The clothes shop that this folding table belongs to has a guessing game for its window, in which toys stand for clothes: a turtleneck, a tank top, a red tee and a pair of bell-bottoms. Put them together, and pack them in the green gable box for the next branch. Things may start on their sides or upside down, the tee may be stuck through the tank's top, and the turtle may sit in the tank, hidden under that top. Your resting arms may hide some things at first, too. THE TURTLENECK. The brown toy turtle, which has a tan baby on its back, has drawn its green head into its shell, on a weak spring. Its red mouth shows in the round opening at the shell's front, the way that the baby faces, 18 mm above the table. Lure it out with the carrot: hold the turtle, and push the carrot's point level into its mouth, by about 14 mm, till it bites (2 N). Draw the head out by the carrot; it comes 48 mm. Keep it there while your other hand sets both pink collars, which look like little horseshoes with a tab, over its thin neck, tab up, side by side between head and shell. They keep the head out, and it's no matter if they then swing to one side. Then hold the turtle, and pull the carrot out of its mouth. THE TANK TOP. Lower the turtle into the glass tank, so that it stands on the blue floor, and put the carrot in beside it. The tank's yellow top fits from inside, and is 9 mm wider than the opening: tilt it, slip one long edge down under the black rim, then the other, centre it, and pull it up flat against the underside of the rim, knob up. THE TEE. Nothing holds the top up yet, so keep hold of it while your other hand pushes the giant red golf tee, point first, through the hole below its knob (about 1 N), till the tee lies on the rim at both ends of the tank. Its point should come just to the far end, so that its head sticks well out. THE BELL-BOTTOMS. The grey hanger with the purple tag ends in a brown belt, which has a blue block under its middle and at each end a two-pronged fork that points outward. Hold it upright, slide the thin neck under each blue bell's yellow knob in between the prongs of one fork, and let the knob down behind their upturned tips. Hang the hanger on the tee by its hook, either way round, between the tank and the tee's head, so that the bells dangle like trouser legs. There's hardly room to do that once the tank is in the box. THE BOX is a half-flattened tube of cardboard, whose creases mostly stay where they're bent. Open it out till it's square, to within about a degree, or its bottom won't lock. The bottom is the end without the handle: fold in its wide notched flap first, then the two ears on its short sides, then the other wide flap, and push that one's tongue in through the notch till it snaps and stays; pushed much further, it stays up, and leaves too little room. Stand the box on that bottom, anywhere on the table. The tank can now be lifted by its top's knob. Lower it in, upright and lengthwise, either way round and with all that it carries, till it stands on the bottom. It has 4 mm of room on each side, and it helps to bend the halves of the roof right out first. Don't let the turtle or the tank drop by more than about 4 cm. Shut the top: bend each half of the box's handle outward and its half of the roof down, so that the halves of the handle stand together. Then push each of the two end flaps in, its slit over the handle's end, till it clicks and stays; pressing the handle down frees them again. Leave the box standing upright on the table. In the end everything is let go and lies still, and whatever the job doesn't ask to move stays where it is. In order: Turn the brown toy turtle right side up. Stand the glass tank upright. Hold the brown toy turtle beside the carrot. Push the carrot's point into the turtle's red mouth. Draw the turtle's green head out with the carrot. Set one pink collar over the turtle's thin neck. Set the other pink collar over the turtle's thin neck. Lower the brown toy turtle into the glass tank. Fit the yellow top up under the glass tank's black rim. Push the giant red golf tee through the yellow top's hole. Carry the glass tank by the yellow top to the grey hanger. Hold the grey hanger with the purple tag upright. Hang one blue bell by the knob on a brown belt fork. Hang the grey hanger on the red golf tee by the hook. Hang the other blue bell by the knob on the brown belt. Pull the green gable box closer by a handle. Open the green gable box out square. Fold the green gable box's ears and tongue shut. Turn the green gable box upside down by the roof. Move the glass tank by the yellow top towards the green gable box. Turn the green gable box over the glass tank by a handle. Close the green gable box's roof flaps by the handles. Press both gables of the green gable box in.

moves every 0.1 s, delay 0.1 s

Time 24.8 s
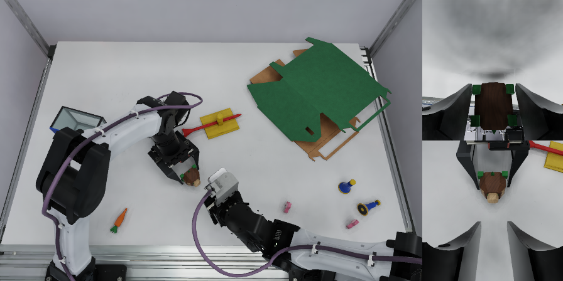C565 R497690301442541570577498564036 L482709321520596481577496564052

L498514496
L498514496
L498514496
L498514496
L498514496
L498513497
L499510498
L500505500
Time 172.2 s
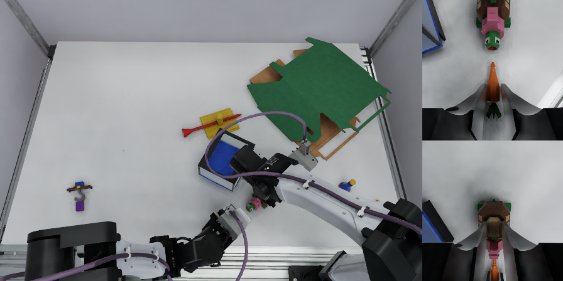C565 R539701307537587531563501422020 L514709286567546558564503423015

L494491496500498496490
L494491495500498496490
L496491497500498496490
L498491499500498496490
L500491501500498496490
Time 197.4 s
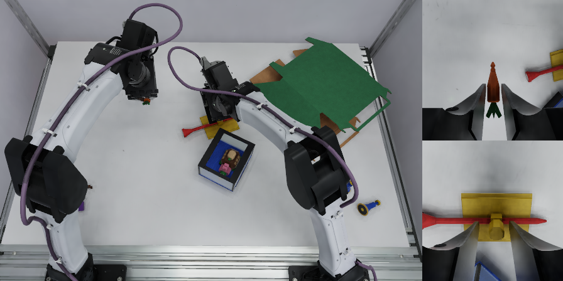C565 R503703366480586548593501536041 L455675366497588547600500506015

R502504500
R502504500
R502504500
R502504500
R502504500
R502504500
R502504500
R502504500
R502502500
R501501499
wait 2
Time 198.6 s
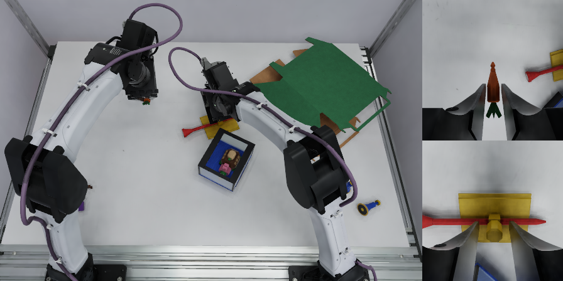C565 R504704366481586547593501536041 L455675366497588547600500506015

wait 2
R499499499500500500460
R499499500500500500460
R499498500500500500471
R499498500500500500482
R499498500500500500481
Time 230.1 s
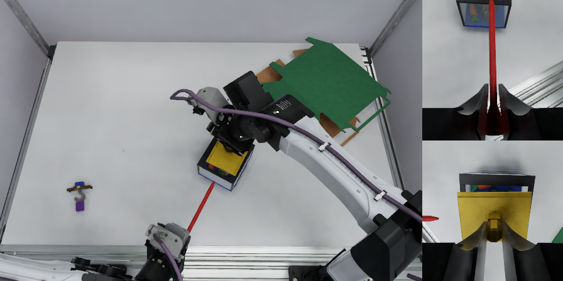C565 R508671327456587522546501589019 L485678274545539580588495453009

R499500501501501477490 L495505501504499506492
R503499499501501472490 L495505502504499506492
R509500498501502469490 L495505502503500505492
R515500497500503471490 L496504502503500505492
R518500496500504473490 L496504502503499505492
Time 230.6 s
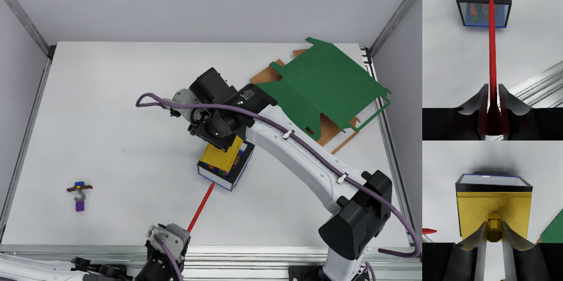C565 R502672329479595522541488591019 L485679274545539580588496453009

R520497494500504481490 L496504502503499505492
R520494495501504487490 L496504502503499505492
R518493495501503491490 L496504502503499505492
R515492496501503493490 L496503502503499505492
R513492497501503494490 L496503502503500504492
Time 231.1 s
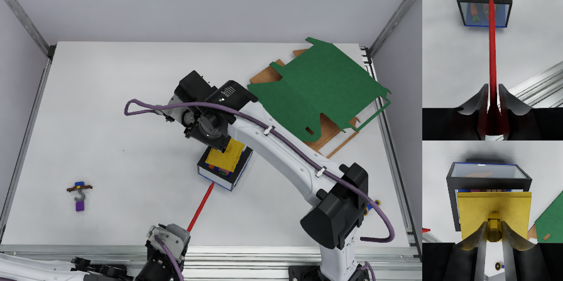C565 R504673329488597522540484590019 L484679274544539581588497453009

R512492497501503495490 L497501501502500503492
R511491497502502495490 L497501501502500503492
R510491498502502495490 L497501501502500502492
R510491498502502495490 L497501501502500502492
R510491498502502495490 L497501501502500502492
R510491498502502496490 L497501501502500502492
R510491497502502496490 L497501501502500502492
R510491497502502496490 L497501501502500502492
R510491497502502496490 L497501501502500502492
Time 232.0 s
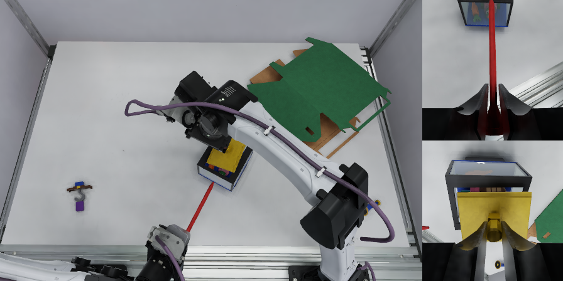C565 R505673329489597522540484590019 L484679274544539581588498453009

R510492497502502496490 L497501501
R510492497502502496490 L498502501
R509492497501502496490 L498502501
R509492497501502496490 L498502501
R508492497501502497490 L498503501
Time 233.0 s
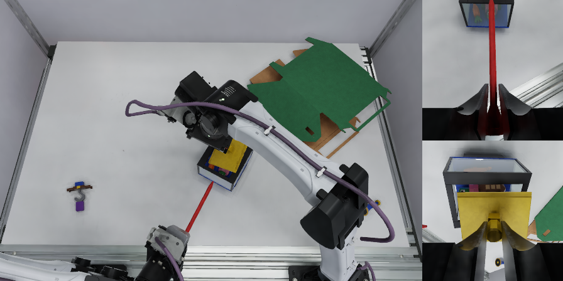C565 R506673329491597522541483590019 L484679274544538581588499453009

R506492498 L499502501
R506492498 L499502501
R506492498 L499502500
R506492498
R505493498
R505493498
R505493498
R505493498
R505493498
R505493498
R505493498
R504493497
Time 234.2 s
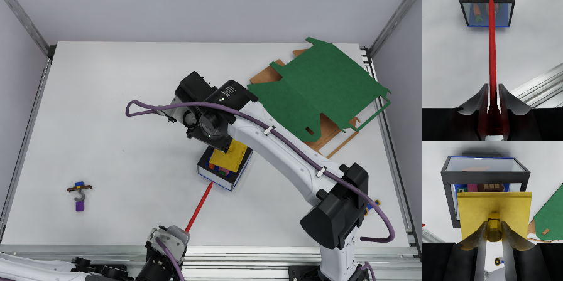C565 R506673329492597523541482589019 L484680274543538581588500453009

R503493497
R502493498
R501493498
R500493499
R500494499
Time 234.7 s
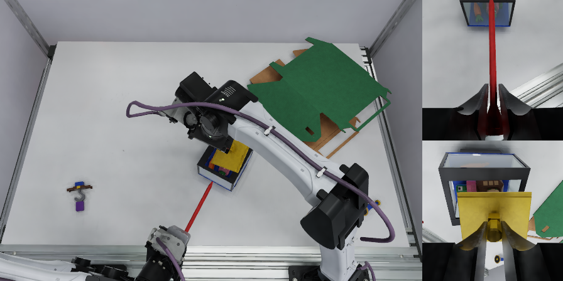C565 R507672328494597523541482589019 L484680274543539582588500453009

R500494499
R500494499
R500494499
R500494499
R500494499
R500494499
R500495499
R500496499
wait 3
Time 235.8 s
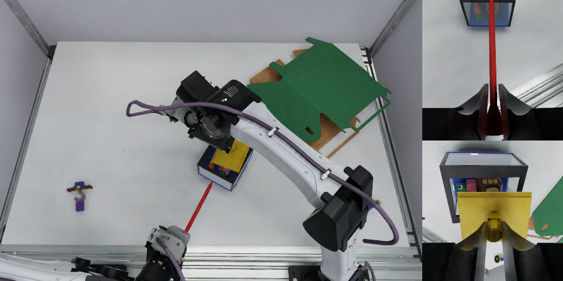C565 R507671328493597524541481589019 L484680274543539582588500453009

hold
R499504500
R498508500501500501490
R498512500
R498517500
R496518499
R494517498
R492513495
R491510492
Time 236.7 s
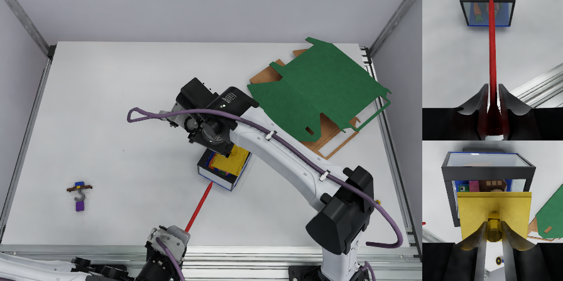C565 R507675326493597523541481589019 L484680274543539582588500453009

R493510495497502504490
R495512498492503506490
R495513499491503506490
R495515500488503508490
R494516501485504509490
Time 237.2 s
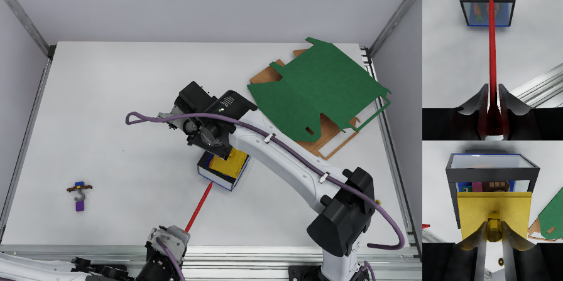C565 R507675326491597522544484588019 L484680274543539582588500453009

R493517502484504509490
R493519502483504509490
R495519500487502505490
R497518498491501502490
R497515498493500501490
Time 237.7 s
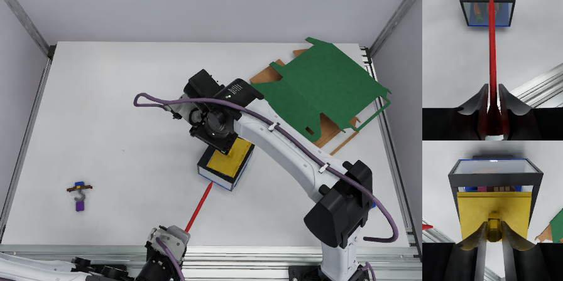C565 R506676327485598514548495588019 L484680274543539582588500453009

R497514499494500500490
R498514499494500500490
R497514499494500500490
R497514500495500500490
R497514500495500500490
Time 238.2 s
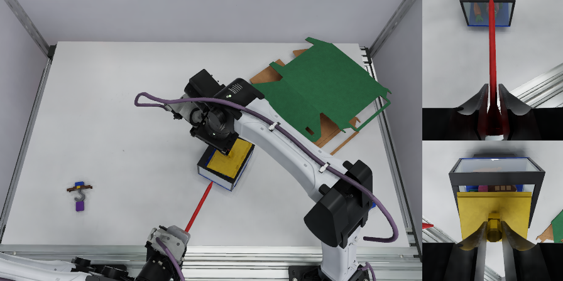C565 R506676327485598513548496588019 L484680274543539582588500453009

R497514500495500501490
R497514501495500501490
R497514501495500501490
R496514500495500500490
R496514500495500500490
R496514500495500500490
R497514501495500500490
R497518502494501501490
R497520502493500501490
R496522501493500501490
R496518500494500500490
R497513500497499500490
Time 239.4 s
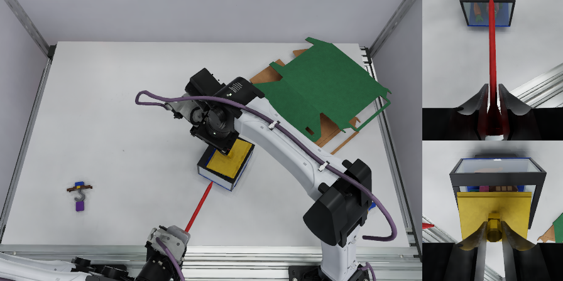C565 R506676327484598511549498587019 L484680274543539582588500453009

R497513500
R498513501
R498513501
R498513501
R498513501
R498513501
R498513501
R498513501
R498512501
R498512501
R498512501
R498512501
R498512500
R498509501500499498490
R499505501502498496490
R500501502505497495490
R501497502507496494490
R502493503509496492490
R503489503511495492490
R504486504512495492490
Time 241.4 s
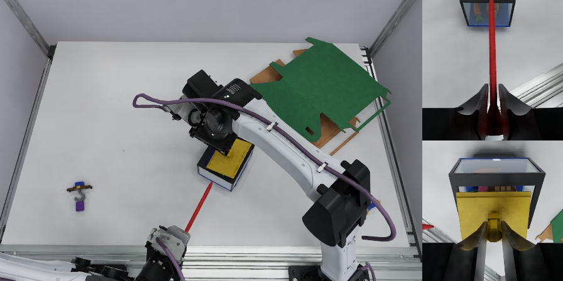C565 R506676327487598515547493588019 L484680274543539582588500453009

R505484504512495492490
R506485504510496494490
R507487504508497495490
R507487504507498497490
R508488505506498497490
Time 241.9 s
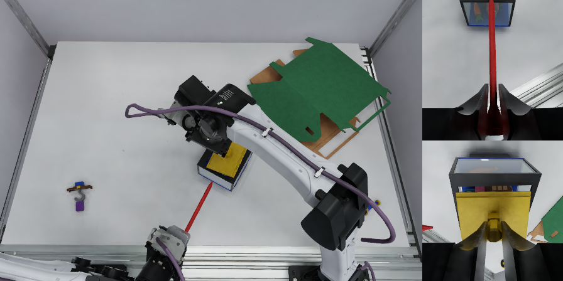C565 R505675326491598520543486589019 L484680274543539582588500453009

R508488505506498497490
R508488505506498497490
R508488504506498497490
R508488504506499497490
R507488503505499498490
R505489502504499499490
R503489500503499500490
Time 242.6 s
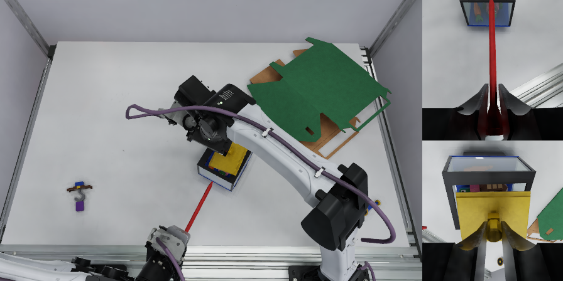C565 R506675328493597522542482589019 L484680274543539582588500453009

R503489500503499500490
R502490499
R502490499
R502490499
R502490499
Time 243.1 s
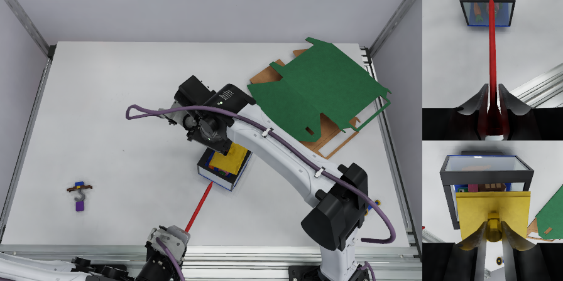C565 R506675328494597523542482589019 L484680274543539582588500453009

R502490499
R501490499
R501491498
R501493498
R500497498
R500498498
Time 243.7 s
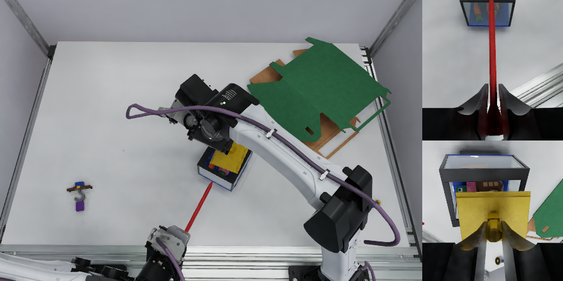C565 R507672328493597525542480589019 L484680274543539582588500453009

R500499498
R500499498
R500499498
R500499498
R500499498
R500499498
R500499499
R501499499
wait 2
R501505500
R500512500500501500490
R500516500
R499518501501502500490
R495513500
R492508498503502501490
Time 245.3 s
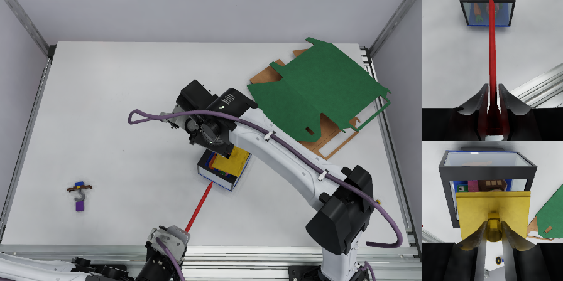C565 R508677327495597524541480589019 L484680274543539582588500453009

R490504494500501503490
R489504490498502504490
R493506496494504505490
R494509499491506506490
R495509500491506506490
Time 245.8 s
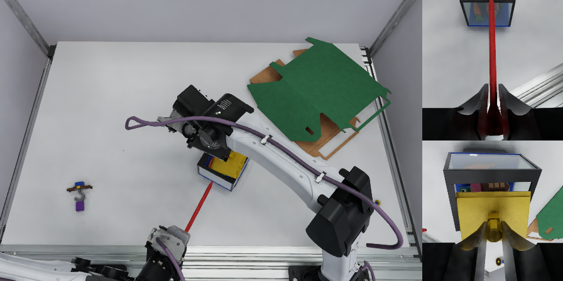C565 R507677326495597525540479589019 L484680274543539582588500453009

R494510501488506508490
R493512501486506509490
R493515502484506509490
R493517502484506508490
R494514500488505506490
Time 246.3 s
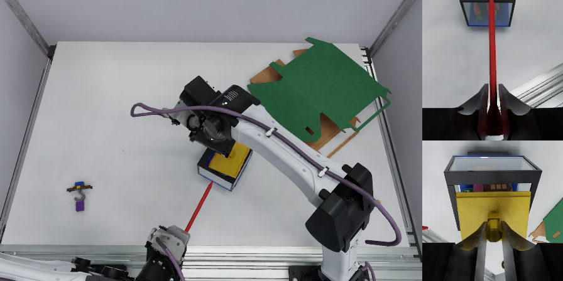C565 R507677327488598516546490588019 L484680274543539582588500453009

R495510499492503504490
R495508498494502502490
R495508498495502502490
R495508498495502502490
R495508498495502502490
R496508499495502502490
R496508499495502502490
R496508499495503502490
R496508499495502502490
R496508499495502502490
R496508499495502502490
R496508499495502502490
R496508499495502502490
R495507498495502502490
R495507498495502502490
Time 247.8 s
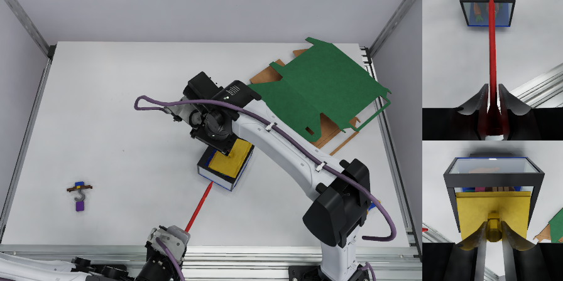C565 R507678327487598513547494588019 L484680274543539582588500453009

R495506497496501501490
R497504497497501501490
R497503498
R498503498
R493504501498501502490
R488506504499500502490
R485507508
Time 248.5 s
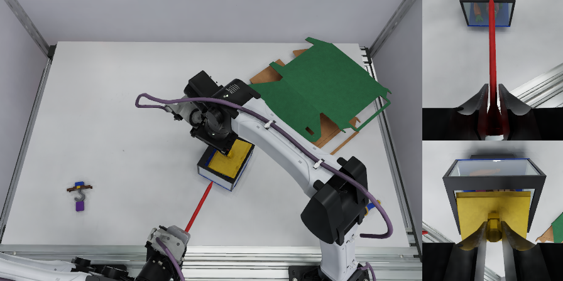C565 R506679328486598512548496588019 L484680274543539582588500453009

R484508510500500502490
R489507508501500503490
R494505505502500503490
R497506504505500507490
R499509503507499510490
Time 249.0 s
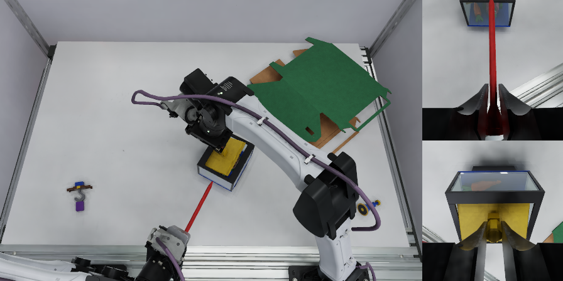C565 R502682330483598511548498588019 L484680274543539582588500453009

R502507501508500512490
R498496502510499516490
R497491506512500517490
R497491507512500518490
R498491506512500516490
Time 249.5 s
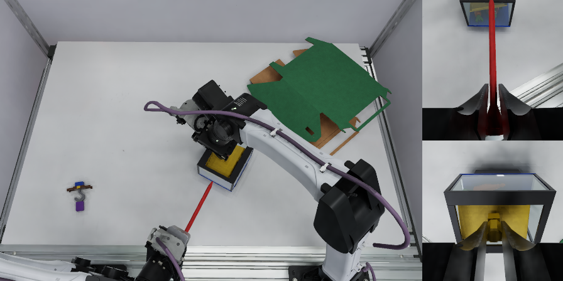C565 R505685327470594518549499587019 L484680274543539582588500453009

R499491505511499514490
R498491506509499511490
R499492505508499509490
R501492504507499508490
R503493502507499507490
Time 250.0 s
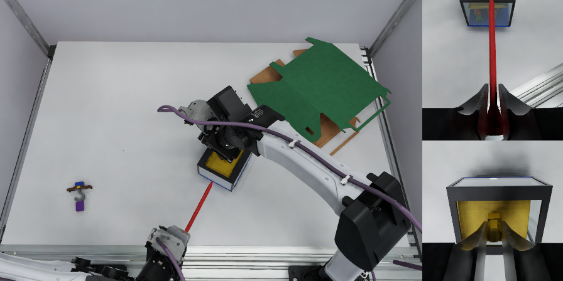C565 R505685327462590522549500587019 L484680274543539582588500453009

R502492503506499506490
R499493505505499504490
R497494505505499504490
R498495505505499503490
R498495505505499503490
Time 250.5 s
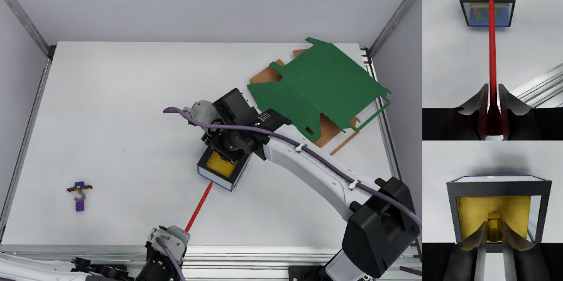C565 R506684326460589523549500587019 L484680274543539582588500453009

R498496505505500503490
R499496505504500503490
R499496505504500503490
R499496504504499502490
R499496504504500502490
R499496504504500502490
R499496504504500502490
R499496504504500502490
R499496505504500502490
R500496504504500502490
R500496503504500502490
R501497503503500501490
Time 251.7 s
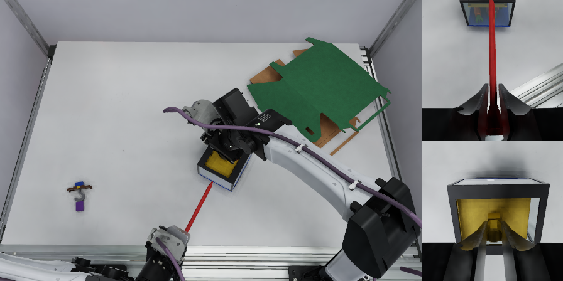C565 R506684327459588524549499587019 L484680274543539582588500453009

R501497503
R500497503
R500497503
R500497503
R500497503
R500497503
R500497503
R501498503
R501498502
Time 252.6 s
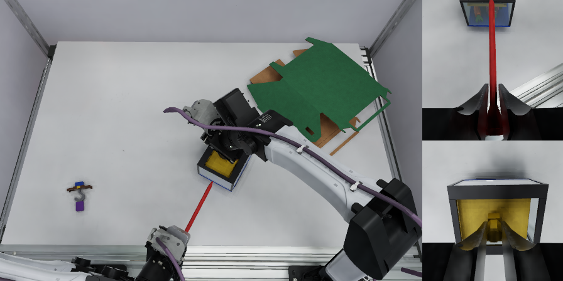C565 R506683327458587525549499587019 L484680274543539582588500453009

R502500501
R502501501
R502502500
R502502500
R504501501499499500490
R505499502498499500490
R505499502
R503499500
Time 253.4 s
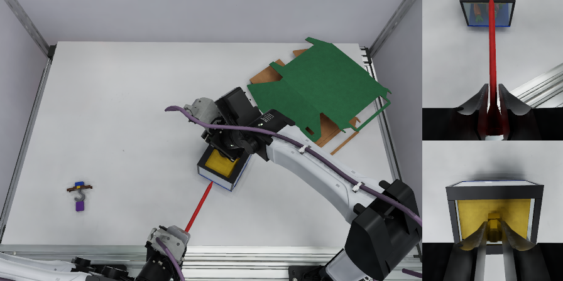C565 R506682329457587526550498587019 L484680274543539582588500453009

R500499498
R499499497497498500490
R499499497
R500499497
R500499498
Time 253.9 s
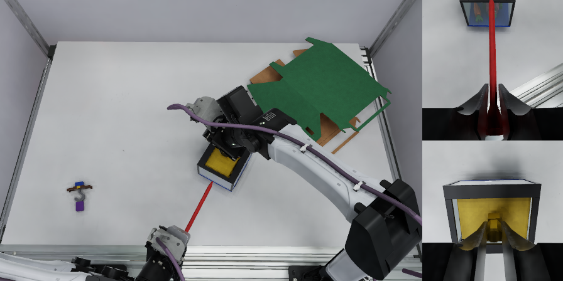C565 R507682328457587526550499587019 L484680274543539582588500453009

R500499498
R500499498
R500499498
R500499498
R500499498
hold
R499498501
R498498502
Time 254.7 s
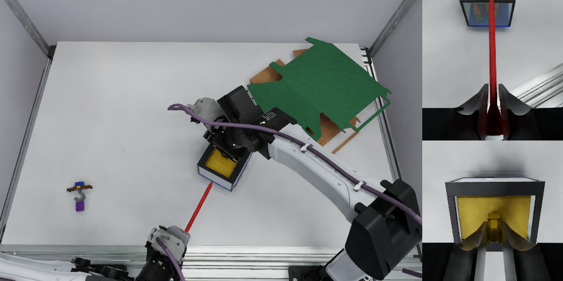C565 R507682328457587524549500587019 L484680274543538582588500453009

R499501502
R499503500
R500504500
R500504500
R500504501
R499504501
R499504501
R499504501
R499504501
R499504501
R499504501
R499503501
R500503501
R500502500
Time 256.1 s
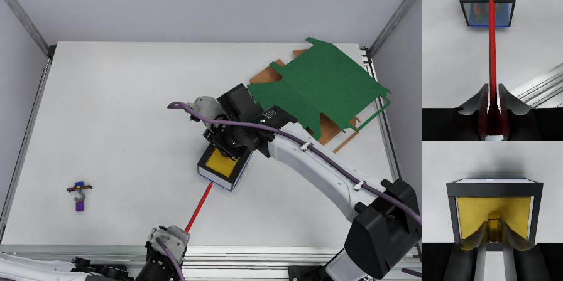C565 R507682328457587524548500587019 L484680274543538582588500453009

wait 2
R500498500
R500496500
R500494500
R500492500
R501495499
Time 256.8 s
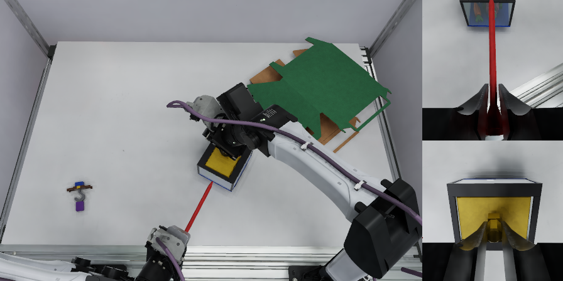C565 R507681328457587523548500587019 L484680274543538582588500453009

R500496500
R500496501
R500496501
R499496501
R499496501
R500496501
R500496501
R499496500
R500496501
R500496501
R500496501
R500496501
R500496501 L501495503497501500492
R500496501 L503491505495502500492
R499496501 L503489508493503501492
R499496501 L504487509493504501492
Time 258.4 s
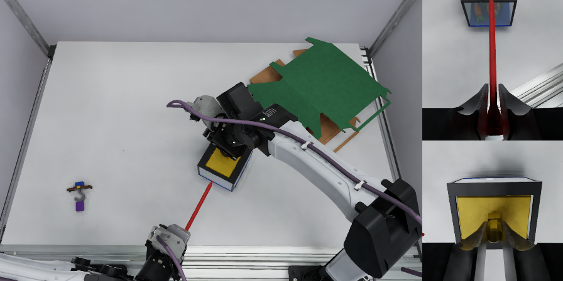C565 R507681328457588523548501588019 L483679276543540581588500453009

R499496501 L503490507493505502492
R499496501 L502494505494506503492
R499496501 L503496502495505503492
R499496501 L503500500496504502492
R499496501 L502502498498503501492
